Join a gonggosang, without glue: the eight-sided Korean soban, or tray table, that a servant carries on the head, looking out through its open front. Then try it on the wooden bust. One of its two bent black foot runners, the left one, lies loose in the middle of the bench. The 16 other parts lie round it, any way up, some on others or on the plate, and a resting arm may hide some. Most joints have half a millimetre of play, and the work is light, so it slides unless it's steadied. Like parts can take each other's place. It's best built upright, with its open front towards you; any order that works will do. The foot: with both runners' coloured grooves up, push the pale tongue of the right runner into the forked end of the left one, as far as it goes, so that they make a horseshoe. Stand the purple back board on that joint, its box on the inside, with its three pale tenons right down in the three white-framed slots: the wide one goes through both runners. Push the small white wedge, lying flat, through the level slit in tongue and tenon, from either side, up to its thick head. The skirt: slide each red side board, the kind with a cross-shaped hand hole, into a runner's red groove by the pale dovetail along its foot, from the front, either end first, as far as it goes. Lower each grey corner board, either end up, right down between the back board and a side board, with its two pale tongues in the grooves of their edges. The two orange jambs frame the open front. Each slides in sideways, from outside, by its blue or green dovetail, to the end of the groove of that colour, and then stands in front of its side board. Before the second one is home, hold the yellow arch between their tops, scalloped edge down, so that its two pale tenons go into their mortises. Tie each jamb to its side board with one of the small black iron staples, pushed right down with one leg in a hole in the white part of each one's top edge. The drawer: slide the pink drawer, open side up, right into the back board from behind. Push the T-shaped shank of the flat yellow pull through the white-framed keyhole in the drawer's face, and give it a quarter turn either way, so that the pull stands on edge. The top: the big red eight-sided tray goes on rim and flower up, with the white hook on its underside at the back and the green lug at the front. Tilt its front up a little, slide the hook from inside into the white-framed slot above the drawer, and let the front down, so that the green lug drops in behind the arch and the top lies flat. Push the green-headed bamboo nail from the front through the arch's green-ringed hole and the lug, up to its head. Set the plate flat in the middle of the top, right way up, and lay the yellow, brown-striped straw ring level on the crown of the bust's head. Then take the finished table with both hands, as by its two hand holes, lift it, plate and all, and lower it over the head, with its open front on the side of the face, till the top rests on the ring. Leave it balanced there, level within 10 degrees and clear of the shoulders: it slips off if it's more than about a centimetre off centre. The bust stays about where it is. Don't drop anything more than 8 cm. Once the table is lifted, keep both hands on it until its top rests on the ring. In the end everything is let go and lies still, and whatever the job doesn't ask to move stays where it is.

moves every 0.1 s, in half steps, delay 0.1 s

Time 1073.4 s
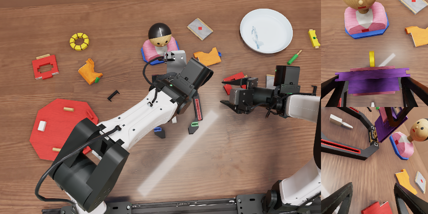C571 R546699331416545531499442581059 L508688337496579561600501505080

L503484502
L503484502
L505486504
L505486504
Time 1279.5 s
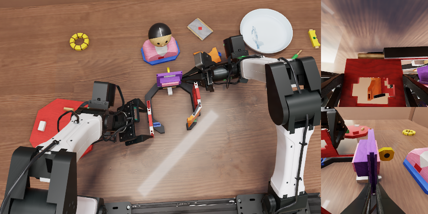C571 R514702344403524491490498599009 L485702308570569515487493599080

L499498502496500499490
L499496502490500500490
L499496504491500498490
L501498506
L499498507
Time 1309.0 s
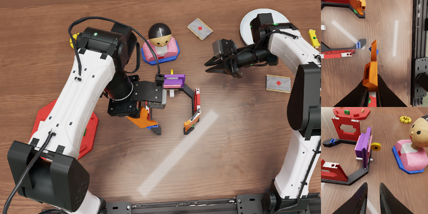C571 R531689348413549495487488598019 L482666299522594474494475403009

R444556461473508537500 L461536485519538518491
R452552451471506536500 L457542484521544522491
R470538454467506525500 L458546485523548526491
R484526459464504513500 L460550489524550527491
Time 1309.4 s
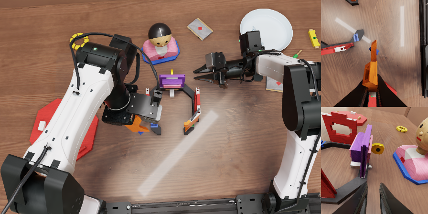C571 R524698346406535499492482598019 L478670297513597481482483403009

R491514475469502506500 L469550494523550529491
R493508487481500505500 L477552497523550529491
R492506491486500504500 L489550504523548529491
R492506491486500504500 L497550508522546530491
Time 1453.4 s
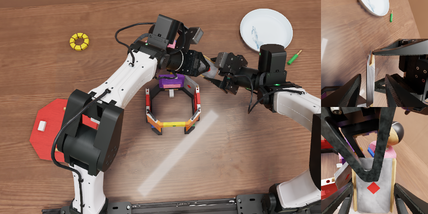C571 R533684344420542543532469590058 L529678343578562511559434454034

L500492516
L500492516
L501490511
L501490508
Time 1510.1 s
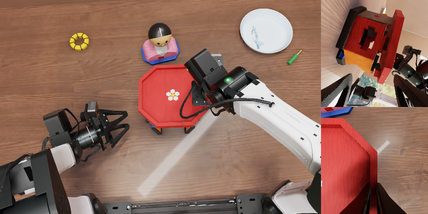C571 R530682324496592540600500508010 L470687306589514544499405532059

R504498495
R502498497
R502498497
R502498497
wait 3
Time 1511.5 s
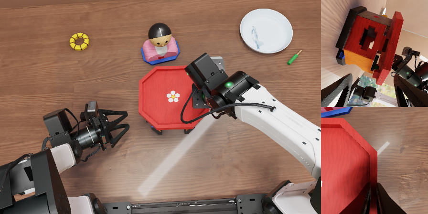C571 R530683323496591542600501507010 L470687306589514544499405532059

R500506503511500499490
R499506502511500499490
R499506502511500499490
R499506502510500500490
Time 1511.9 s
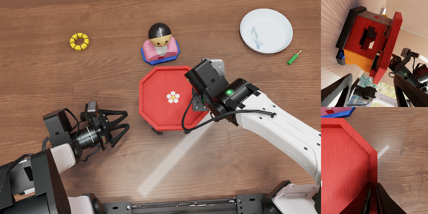C571 R530684323496588547600500507010 L470687306589514544499405532059

R500504503508500499490
hold
hold
hold
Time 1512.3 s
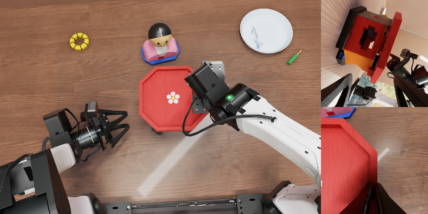C571 R530684322496587550600500507010 L470687306589514544499405532059

hold
hold
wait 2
R495488506502500501520
R493474509503500502520
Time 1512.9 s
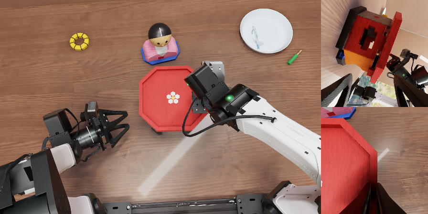C571 R530684323496586550600500507012 L470687306589514544499405532059

R491468505503500502515 L481498479498500499500
R488462503503498505500 L461496456495500496500
R481460508504498508500 L462488470521502506500
R478452505504498511500 L457482474552508521500
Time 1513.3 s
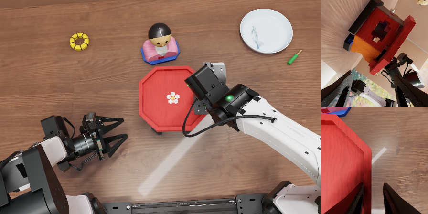C571 R532684322500587550600497507029 L467688300589515543488416554059

R478448503504498511500 L456484455553510524500
R477446500506498512500 L453492437550512527500
R476452504506498512500 L464498446549514529500
R478446498506498512500 L485504448560520537500
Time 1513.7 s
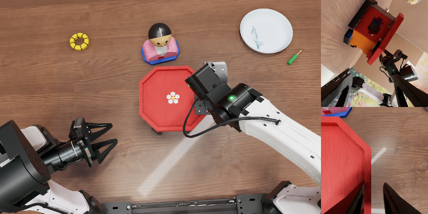C571 R532681320500587550600497506029 L460684295588511546485414549059

R479438491505498509500 L508508448563526543500
R500440503507510511525 L515508453557526540470
R520446523508524512525 L516506454551524535470
R542476534504528508512 L515504461545522530486
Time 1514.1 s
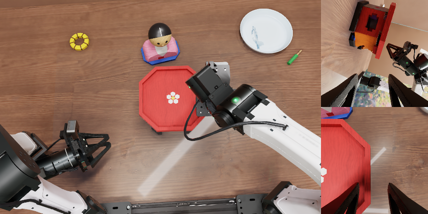C571 R533677318501587550600497504047 L458684290589514544504403523037

R554498538499528504500 L515504466539520525500
R560514537496524502500 L515502468533518523500
R544520528496516502500 L515502471525514517500
R547528527493516502500 L514504473525514517500
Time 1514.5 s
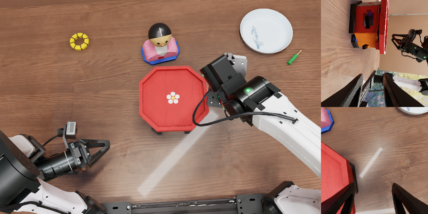C571 R543676323508586551599498489053 L459684287589517542517402502030

R555534531490516503500 L513506474526516518500
R560536537492516504500 L513508474528516520500
R560538537491512505500 L516508474529516521500
R558538536491510505500 L516508474531516522500
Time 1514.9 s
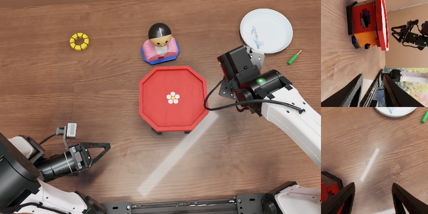C571 R554679329515585550597498475053 L459684285590518540525404489030

R558538536491510505500 L516508474533516523500
R553530542493508505500 L517508475533518523500
R551522551496508505500 L520510475531518522500
R550512560499508507500 L523510475531520522500
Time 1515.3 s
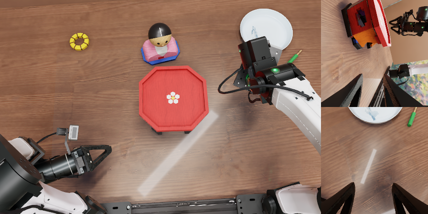C571 R566683336520586548593498464053 L460684283590521539533410472030

R530500552502504507500 L523508477523518516500
R529498556504504508500 L520508478523516516500
R538504558504506508500 L522510479526518518500
R554514564502510507500 L523510477531518519500
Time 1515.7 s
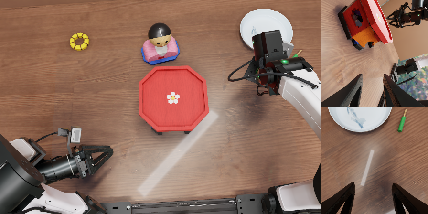C571 R575686341524586546590499456053 L461685282590522538538417459030

R534508550501504506500 L520508478522516515500
R534506550503506505500 L519508482522514515500
R542506556505510504500 L520508485526514516500
R560512563505516504500 L521506486528514517500
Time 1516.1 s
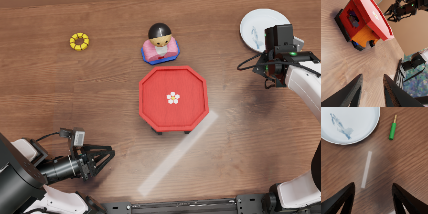C571 R584689346528585544586498449053 L462686281590524537542426448030

R546510552503512502500 L518504487523510513500
R547510553505514504500 L520504488523510513500
R554512558505518504500 L521506486527512514500
R567518566506524505500 L524508486529514515500
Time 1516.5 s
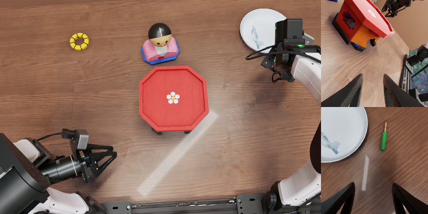C571 R593693352532585541581498442053 L463686281589526536544436437030

R562522554503526505500 L527510488536516519500
R552522544502526504500 L530510488541518522500
R525518530503516505500 L532510489544520522500
R508518519502506507500 L533510491544520522500
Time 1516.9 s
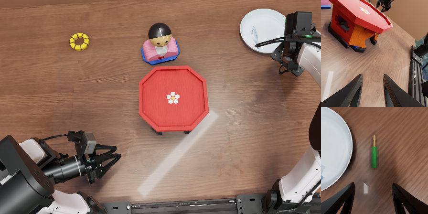C571 R602697357537585536573497431053 L466689280589529535545454423030

R500510516502500507500 L535512492542520521500
R499510514502500507500 L536512493542520521500
R497510513501500506500 L535510492538518517500
R498512512501500506500 L535508492534518515500
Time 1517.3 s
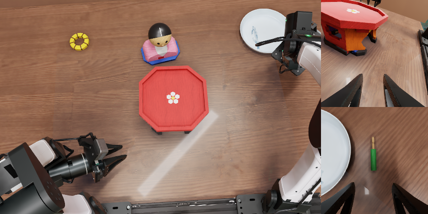C571 R603698358538585536572498430053 L469691280588533533541479411030

R498512512499500507500 L536510493534518515500
R498512512499500507500 L538512494534518515500
R498508512501498506500 L539516493530518516500
R497500513 L537522491525518517500
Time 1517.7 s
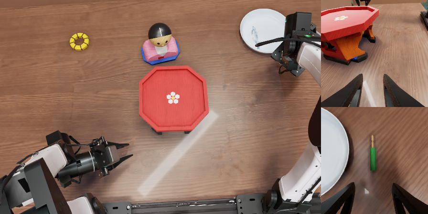C571 R603700358537586535571498430053 L474694281588536532530512405030

R497492513 L537522491522516515500
R498494509 L536524493520516516500
R499496504 L538524494520516516500
L537526496520514516500
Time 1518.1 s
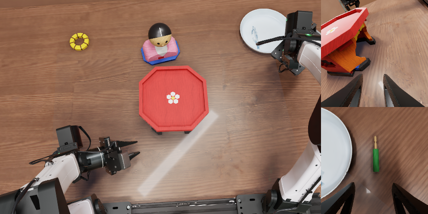C571 R602699359535586536572500430053 L479697284587538531516539409030

L536532493518514516500
L536540490513514518500
L535542495515514520500
L532540495517514521500
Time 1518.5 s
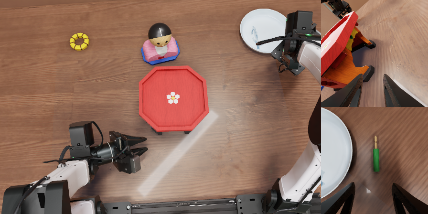C571 R602699359535586537572500430053 L485700286587539530502559419030

L519532492508508516500
L509522495504504511500
L504510501507502508500
L506504505511502506500
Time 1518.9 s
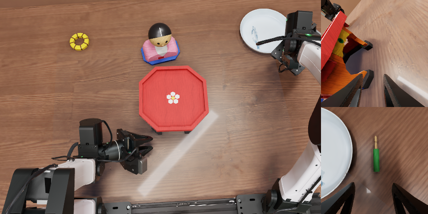C571 R602699359535586537572500430053 L488703287586542528494564424030

L507500508511504506500
L507500508509504505500
L507498511511504506500
L509496515512504504500
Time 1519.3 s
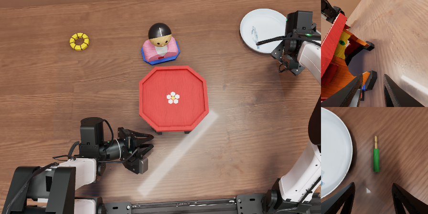C571 R602699359535586537572500430053 L489702289586542529491568428030

L507496513509502505500
L504500508506500505500
L503500505
L502500504
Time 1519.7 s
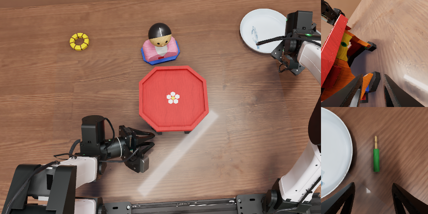C571 R602699359535586537572500430053 L489702290586542529490571430030

L502500504
L502500504
L502498504
hold
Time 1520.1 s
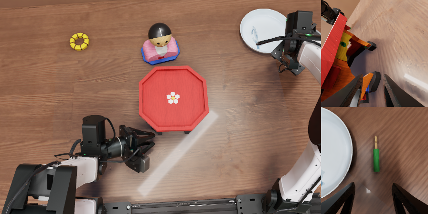C571 R602699359535586537572500430053 L489702290586542530489571431030

hold
hold
hold
hold
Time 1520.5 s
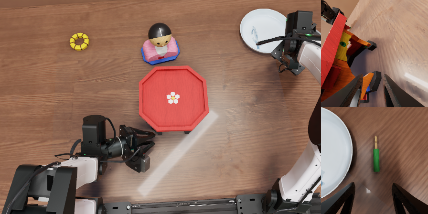C571 R602699359535586537572500430053 L490702290585543530488572431030

hold
R513514506500496500500
R524526511500494500500
R522532505497494500500
R513544500492494504500
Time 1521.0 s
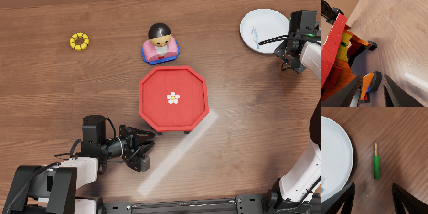C571 R605699361536584539572501431053 L490702291585543530488572431030

R503542502492494504500
R500540503495494503500
R502534504496496505500
R502528501
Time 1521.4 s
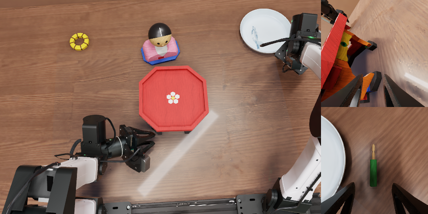C571 R608704362536585539573500432053 L490702291585543530488572431030

R503530500496498505500
R500528503
R500526503
R500528503
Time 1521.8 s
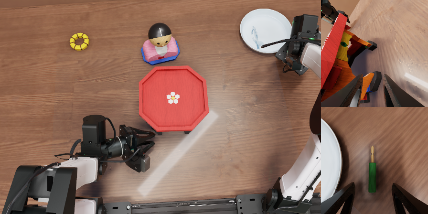C571 R609706363536585539573500432053 L490702291585543530488572431030

R500524503
R497518500
R496514499
R496512499
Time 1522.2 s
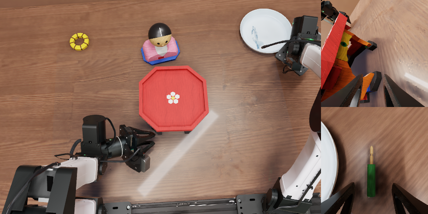C571 R610708363536585538573500432053 L490702291585543530488572431030

R496512499
R494512498
R496512499
R496508499
R497504500
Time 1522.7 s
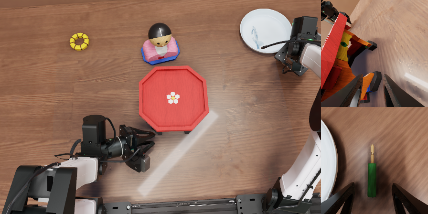C571 R609709363534586538574501433053 L490702291585543530488572431030

hold
R500500500500502500460
R500500500498502499460
R501500498498502499468
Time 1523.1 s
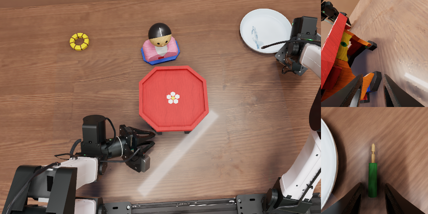C571 R609709363534586538574501433023 L490702291585543530488572431030

R500500497498502499486
R498502496498502499489
R500502497498500499489
R500500497498500499489
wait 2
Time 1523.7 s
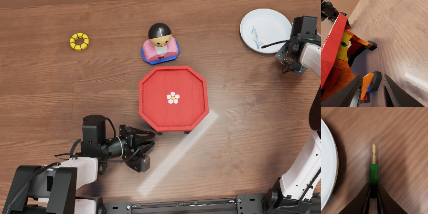C571 R609709364534586538574501433011 L490702291585543530488572431030

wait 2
R501478496501500498490
R501454496
R500438497
R500422503507500501490
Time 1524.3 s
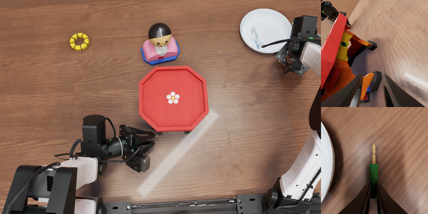C571 R609709362534588534574498432011 L490702291585543530488572431030

R516396518518498497490
R530376529525494491490
R552356528527490486490
R565346521528488481490
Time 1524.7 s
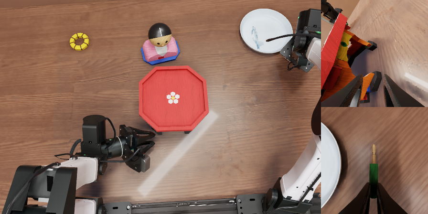C571 R611700362535586536574498433011 L490702291585543530488572431030

R571342513525488479490
R571340510523486477490
R569338506521486476490
R567340502520486475490
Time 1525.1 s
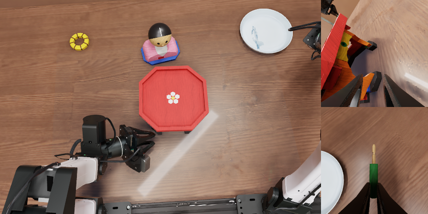C571 R623681364542579545576498435011 L490702291585543530488572431030

R543332501521482476490
R520326501521480476490
R485322503525476479490
R459320506526472480490
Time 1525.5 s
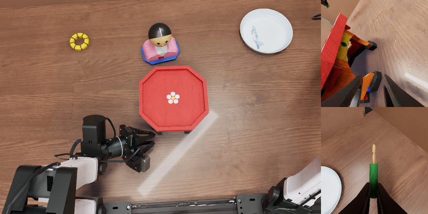C571 R631664364547572551578494438011 L490702291585543530488572431030

R448324502526472483490
R440326498526472483490
R433330495527472486490
R429332490528472487490
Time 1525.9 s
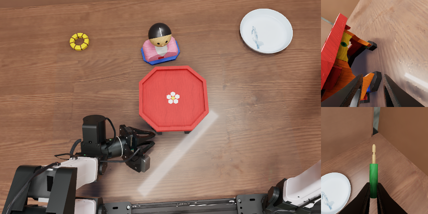C571 R626639365547561564584492446011 L490702291585543530488572431030

R423336485529472490490
R418340481529470490490
R409346476529470492490
R403352471527468496490
